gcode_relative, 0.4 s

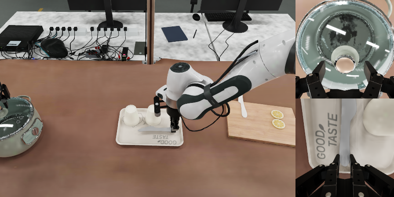R 441 -102 34, 0 -1 -100, 100 5 0, 24. L 399 625 200, -2 1 -100, 39 -92 -2, 74. Camera -208 6 874, 71 1 -71, 2 -100 0

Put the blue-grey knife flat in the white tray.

T1 G91 G1 X0.4 Y-0.2 Z0.4 A0.0 B0.0 C0.0 S0.0
T2 G91 G1 X0.0 Y0.0 Z0.0 A0.0 B0.0 C0.0 S74.0
